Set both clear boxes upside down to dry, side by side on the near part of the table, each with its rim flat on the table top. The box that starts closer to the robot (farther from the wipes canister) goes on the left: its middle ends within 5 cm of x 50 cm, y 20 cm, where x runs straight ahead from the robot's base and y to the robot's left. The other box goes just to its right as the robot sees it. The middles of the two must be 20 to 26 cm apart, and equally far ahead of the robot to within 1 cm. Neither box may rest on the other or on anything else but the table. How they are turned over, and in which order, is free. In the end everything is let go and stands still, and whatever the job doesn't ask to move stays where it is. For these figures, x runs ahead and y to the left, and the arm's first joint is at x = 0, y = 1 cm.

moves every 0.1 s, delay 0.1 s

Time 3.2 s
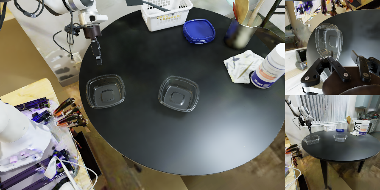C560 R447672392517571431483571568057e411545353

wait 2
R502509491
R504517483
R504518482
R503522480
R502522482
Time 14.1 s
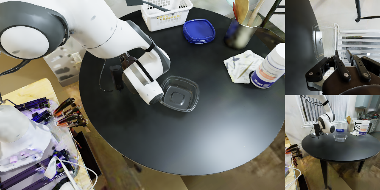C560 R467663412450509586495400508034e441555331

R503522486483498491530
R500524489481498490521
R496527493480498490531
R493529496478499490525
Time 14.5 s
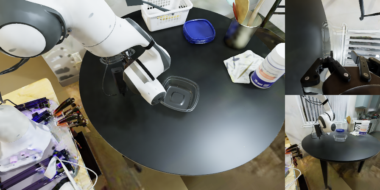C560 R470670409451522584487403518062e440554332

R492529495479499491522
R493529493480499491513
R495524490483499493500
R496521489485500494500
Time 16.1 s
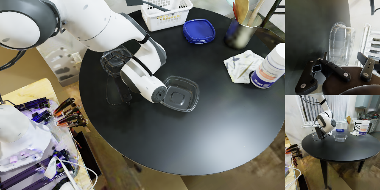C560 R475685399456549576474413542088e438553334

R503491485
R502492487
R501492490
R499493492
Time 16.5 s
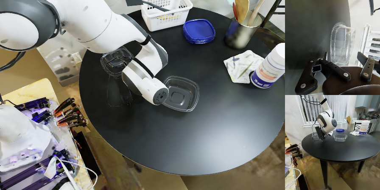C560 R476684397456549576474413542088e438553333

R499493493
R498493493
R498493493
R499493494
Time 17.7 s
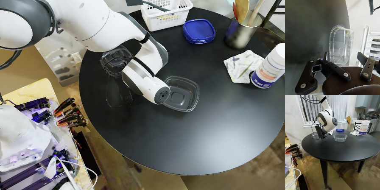C560 R476682395455550574475413543088e437551332

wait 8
R502496499498499496500
R503492497495498492500
R505486494491496488500
R504481491488494485500
R505477488485494483500
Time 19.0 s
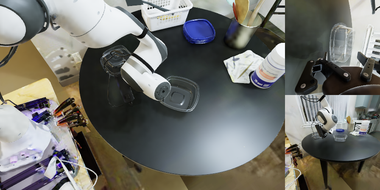C560 R478681394457556571468417546088e434548332

R507475486482494481500
R508475484481494480500
R509477483481494480500
R511479481481494480500
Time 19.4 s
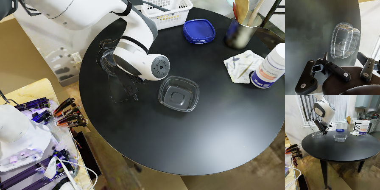C560 R481675392464572560452431554088e424541332

R513482480482494480500
R515485479482495480500
R516488480482495480500
R517490480482495480500
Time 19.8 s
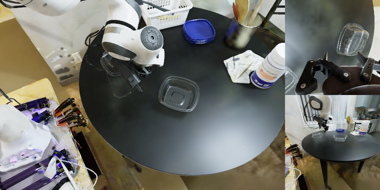C560 R487668387480589541434457561088e414535329

R517491481482494480500
R518493482482494480493
R519494482482494480493
R519496483483494480487
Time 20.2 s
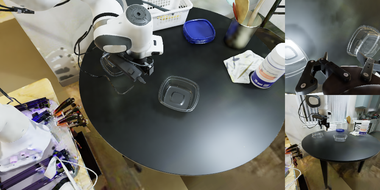C560 R493666381498597523423484562083e408532328

R519498483483494480493
R519500484483494479486
R519502485483494479492
R518504487484494480487
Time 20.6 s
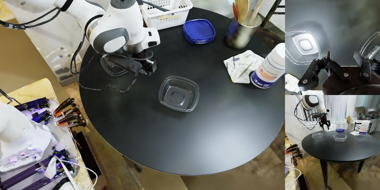C560 R499665377515599507419509558071e407532328

R518506489484494480494
R518509490484494480491
R519512491484494480500
R516511496489496486500
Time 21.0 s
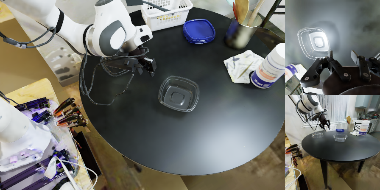C560 R503665372538592490420538546056e406532329

R517512498489496486500
R519510499489496486500
R520510498488496486500
R518508498491498489500
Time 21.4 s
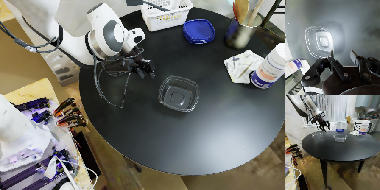C560 R505668370551585484424553538054e407533333

R518507499491498490500
R518506498490498489500
R518507497489498487500
R517508498489498487500
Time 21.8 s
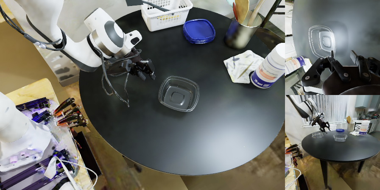C560 R506670370557580480427560533054e407535337

R516506500491498490500
R515503501494499493500
R515500501496499495500
R514498500497500495500
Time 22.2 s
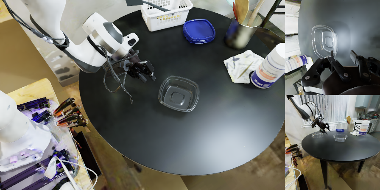C560 R507672369563574476431567527054e407537342

R513498499497500496500
R511499499497500496500
R509500500497499497500
R506501501
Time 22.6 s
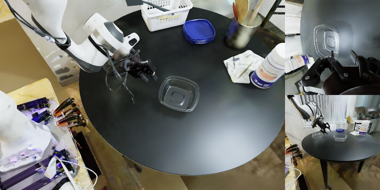C560 R509672369565572475433570526054e407538343

R503501501
hold
hold
hold
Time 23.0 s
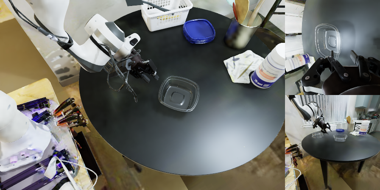C560 R510672370566570474434571524054e408539345

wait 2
R509508497501501500500
R518516495
R519517495
R521522495
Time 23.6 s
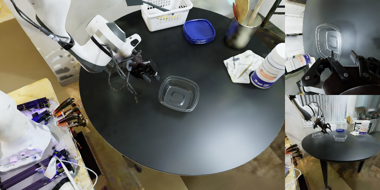C560 R512673368567569473435572525054e409540346

R519524496
R518523497
R515521498502500503500
R513518499502500503500
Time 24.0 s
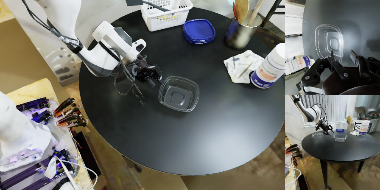C560 R517677367567569472436573525054e412544350

R511516500502499502500
R509514501502499502500
R508514501502499502500
R507514501502499503500
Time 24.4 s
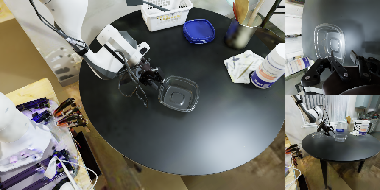C560 R520680365567569472436573524054e415547353

R506513501503499503493
R506512500503499503493
R504510501503500502483
R503508501502500502489
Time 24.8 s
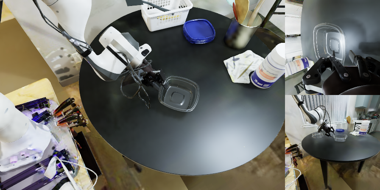C560 R522682365567569472436573525046e416549354

R501507503502499502491
R500507503502499503500
R499506503502499503500
R499506503502499503500
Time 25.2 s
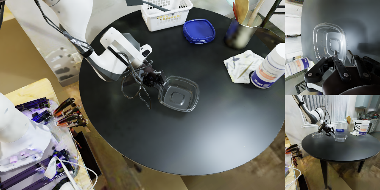C560 R523683365567569472436573525035e417549355

R500505502502500502500
R500504501
R500503501
R499502501
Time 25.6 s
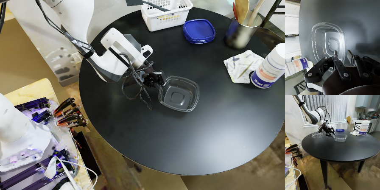C560 R523684365566570473435571526035e418550355

R499501501500500501487
R499500501500500500487
R500499500500500500490
hold
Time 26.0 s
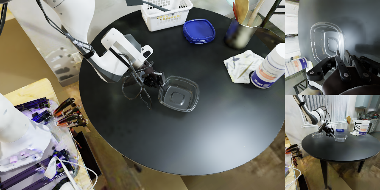C560 R523684365566571474434571526022e418550355

hold
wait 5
R499499500500500500478
R499499500500500500478
R499499500500500500481
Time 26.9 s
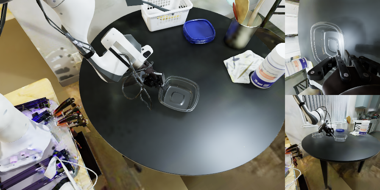C560 R523684365566571474434571526015e418550355

R499499500500500500489
R499499500500500500490
R499499500500500500490
R499499500
R499499500
R499499500
R499499500
R499499500
R499499500
R499499499
R499499499
R498487500502500504490
R497475500505501507490
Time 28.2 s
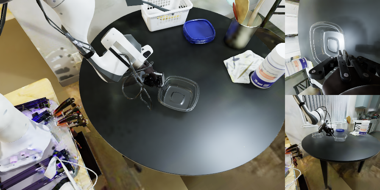C560 R523684365566571474434571526011e418549354

R494462499510502513490
R492454496515503517490
R488453495517503520490
R485455494518502521490
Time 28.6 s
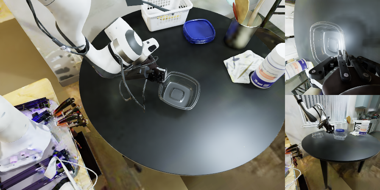C560 R523677367558578477429562533011e417545347

R481460496518502521490
R479466498518501521490
R477473498517501521490
R477477498517502522490
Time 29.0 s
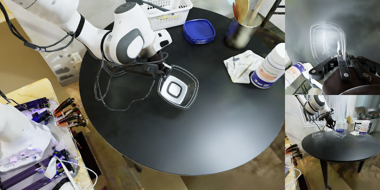C560 R521663366538593495420535548011e414535329

R477480499516502522490
R478482499517502522490
R480483501517502522490
R483483502517502522490
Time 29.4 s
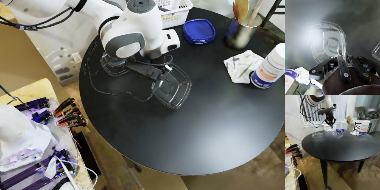C560 R515656365517598511417509555011e410532322

R485485504517502523490
R486486505518503523490
R487488505518503523490
R488491505518503522490
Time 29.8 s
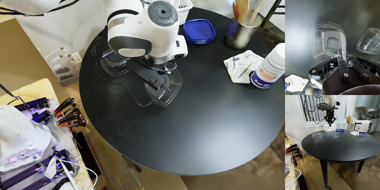C560 R510651364499597526419484556011e409531320

R490494505518503523490
R491497504518504523490
R493500504518504523490
R494502503518504523490
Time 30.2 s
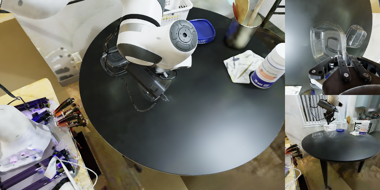C560 R504646365479586546428455553011e413532317

R494504502518504523490
R495505502518504524490
R495508501519504524490
R496510501519503524490
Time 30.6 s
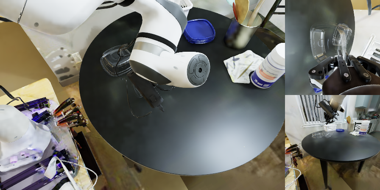C560 R499645365464571561443432545011e420535316

R497514500519503524490
R498516500518503524490
R499521500518504524490
R499524501519504524490
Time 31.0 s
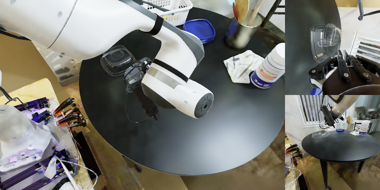C560 R496646365454549574461414533011e431542313

R500528501518503523490
R501529501516503521490
R502528502514502518490
R504521502510501513490
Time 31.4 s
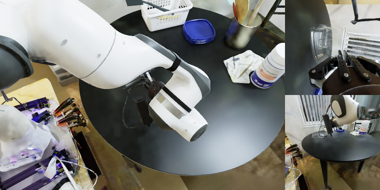C560 R494652365450529582478405520011e441550311

R504517502508500511490
R504513502506500509490
R504512501505500509490
R503512501505500509490
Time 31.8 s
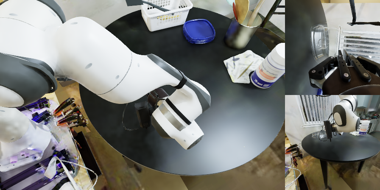C560 R494657365449517584487402512011e448558309

R502513500505500509490
R502514500505500509490
R502513500505500508490
R502510500504500507490
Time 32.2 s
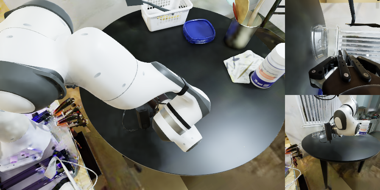C560 R494659365449512585491401509011e450562308

R503508500503500506490
R502505500502500505490
R502504500502500505490
R501504501501500504490
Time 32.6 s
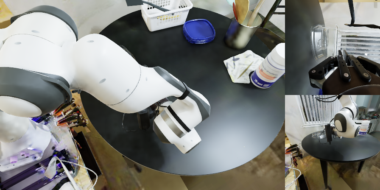C560 R494661365449510585493401507011e452564307

R501504501501500505490
R501504500501500504490
R502503500500500504490
R502502500500500503490
